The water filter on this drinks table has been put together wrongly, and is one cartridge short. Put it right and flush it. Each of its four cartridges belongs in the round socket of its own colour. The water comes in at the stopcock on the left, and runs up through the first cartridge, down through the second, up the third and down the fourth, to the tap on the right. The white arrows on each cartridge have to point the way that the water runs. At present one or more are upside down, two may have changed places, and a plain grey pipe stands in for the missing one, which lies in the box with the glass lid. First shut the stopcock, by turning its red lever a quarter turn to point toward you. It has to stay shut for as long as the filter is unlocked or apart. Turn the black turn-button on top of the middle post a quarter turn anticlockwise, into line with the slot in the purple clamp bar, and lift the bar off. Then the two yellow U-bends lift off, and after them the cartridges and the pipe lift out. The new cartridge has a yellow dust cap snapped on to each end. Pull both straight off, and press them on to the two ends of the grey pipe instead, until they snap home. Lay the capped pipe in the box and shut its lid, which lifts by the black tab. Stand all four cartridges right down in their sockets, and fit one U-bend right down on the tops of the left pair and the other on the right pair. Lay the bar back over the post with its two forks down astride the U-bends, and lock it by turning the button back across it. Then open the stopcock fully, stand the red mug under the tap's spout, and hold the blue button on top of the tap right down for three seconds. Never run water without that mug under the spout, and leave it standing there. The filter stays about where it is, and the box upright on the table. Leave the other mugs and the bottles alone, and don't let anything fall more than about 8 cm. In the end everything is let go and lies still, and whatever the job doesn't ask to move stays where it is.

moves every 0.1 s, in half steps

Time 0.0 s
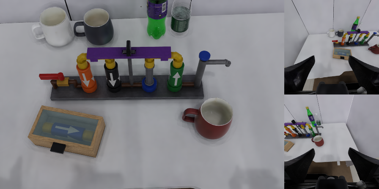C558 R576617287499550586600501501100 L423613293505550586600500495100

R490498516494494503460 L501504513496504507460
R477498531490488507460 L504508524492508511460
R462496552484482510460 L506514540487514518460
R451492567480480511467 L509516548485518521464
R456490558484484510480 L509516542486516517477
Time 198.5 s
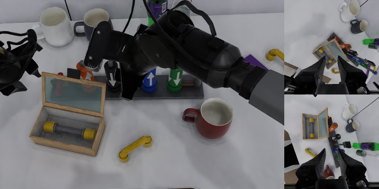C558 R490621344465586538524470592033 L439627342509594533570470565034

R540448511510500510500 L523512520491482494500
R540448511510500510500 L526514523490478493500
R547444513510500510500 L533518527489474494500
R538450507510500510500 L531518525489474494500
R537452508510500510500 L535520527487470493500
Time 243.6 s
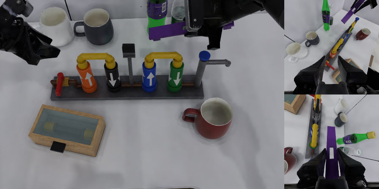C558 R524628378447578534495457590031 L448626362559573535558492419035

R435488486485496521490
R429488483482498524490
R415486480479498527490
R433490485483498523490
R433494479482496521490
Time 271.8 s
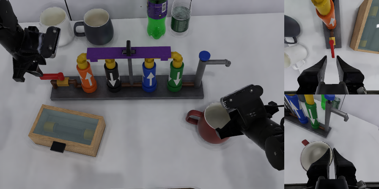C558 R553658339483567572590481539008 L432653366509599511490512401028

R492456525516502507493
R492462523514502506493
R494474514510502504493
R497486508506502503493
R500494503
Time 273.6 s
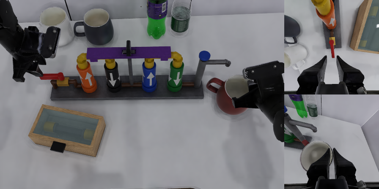C558 R570655356500560580597481515008 L432653366509599511490512401028

R521518535499510501493
R497516540497506500493
R482516547
R476514544
R477518531
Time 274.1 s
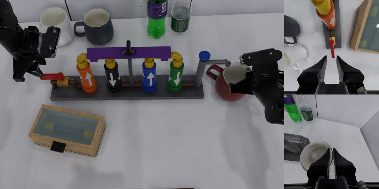C558 R569656366503558581597480510008 L432653366509599511490512401028

R479520524494500500493
R482522518494498500493
R484520516494498500493
R487518513494498500493
R490518510493500499493
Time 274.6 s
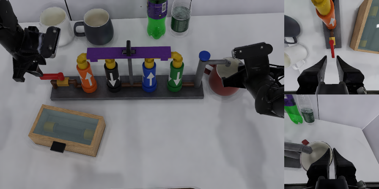C558 R566657371503558581598481511008 L432653366509599511490512401028

R493522504493500499493
R494528500494500500493
R496532499
R497530497494498500493
R496530493492498500493
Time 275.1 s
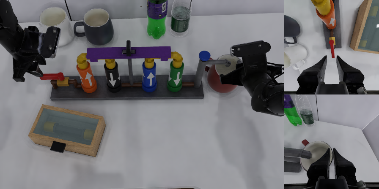C558 R566657372504556582598481509008 L432653366509599511490512401028

R496530490490496499493
R497530489490496499493
R497532489490498499493
R497532489490498499493
R497530489490498499493
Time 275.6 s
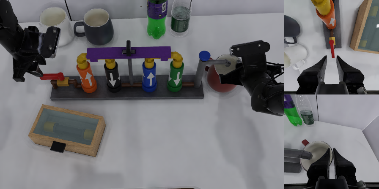C558 R566657373503556583598481509008 L432653366509599511490512401028

R499528487490498499493
R499526487490498499493
R499526487490498499493
R497510489494498500493
R497494489497500500493
R496494484
R493494479500500500493
R493500479
R494504483
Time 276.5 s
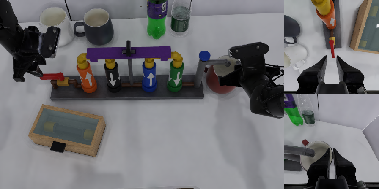C558 R565657372503556583598481509008 L432653366509599511490512401028

R499506487
R497506489
R499506490
R499506490
R499506490
R499506490
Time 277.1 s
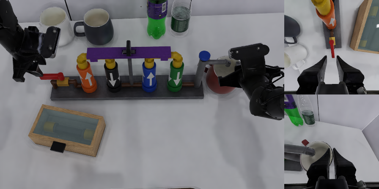C558 R565657371504555584598481508008 L432653366509599511490512401028

R499506490
R497506492
R497506492
R499506493
R499504493
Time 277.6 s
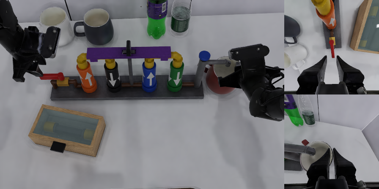C558 R565657371504554584598481508008 L432653366509599511490512401028

R500504494
R499504496
R500504497
R500504497
R500504497497500500514
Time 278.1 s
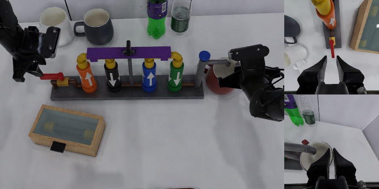C558 R564657370503555583598481509009 L432653366509599511490512401028

R501504499497500500512
R501504499497500500508
hold
hold
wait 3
R501472501
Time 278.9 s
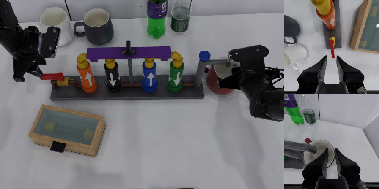C558 R564657370503557582598481510019 L432653366509599511490512401028

R500448503
R499428510503498503500
R497416520506496506500
R479414530501490510481
R463416537497484514481
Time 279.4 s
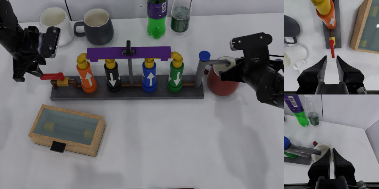C558 R561649370496563578598487516003 L432653366509599511490512401028

R441430534490480516495
R428440530484480516500
R436452524489486511500
R438446523483490509500
R435442523476490507500
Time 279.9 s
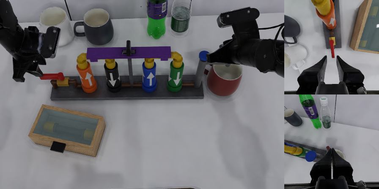C558 R548641373481573565596499528000 L432653366509599511490512401028

R442444507472492500500
R453454493472494494500
R467468487479498493500
R477478489484500493500
R483480492489500494500
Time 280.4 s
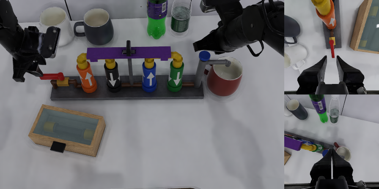C558 R540636369482587547595503532000 L432653366509599511490512401028

R484480496491500494500
R484480499496500496500
R487482504500500497500
R487482504500500497500
R487482504501500496500
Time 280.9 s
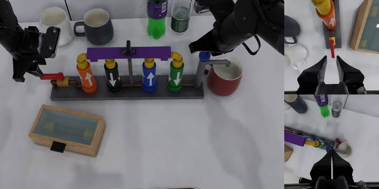C558 R539635366485591538595502532000 L432653366509599511490512401028

R486480503499500496500
R490482507
R493482513506502500500
R494484517510502501500
R494484520510502501500
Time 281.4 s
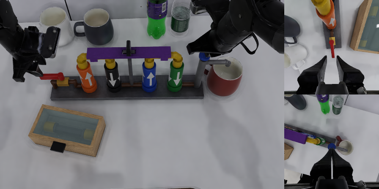C558 R538635364487593534595501532000 L432653366509599511490512401028

R494484520510500501500
R494484520510500501500
R494486517510500501500
R496490513507500501500
R497492508
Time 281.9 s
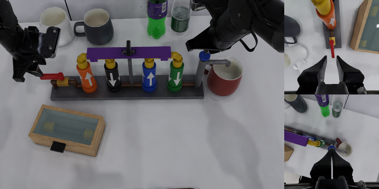C558 R537633366487592538595500532000 L432653366509599511490512401028

R499496504
hold
hold
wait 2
R500520500
R499538501
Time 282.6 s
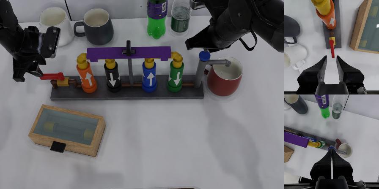C558 R537634367487591539595500532000 L432653366509599511490512401028

R499548501
R500550497
R503550492493502499500
R506550486489502497500
R508554477484502496500
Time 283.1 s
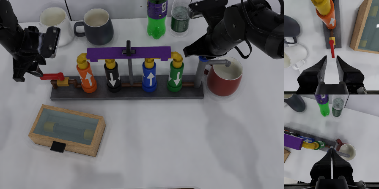C558 R537640367487591539595500532000 L432653366509599511490512401028

R510558473482500493500
R511560469480500494500
R513558467479500493500
R514564466479500493500
R514568463476502493500
R515572459475502492500
R517578458473502490500
R517582455470500490500
R517582455470500490500
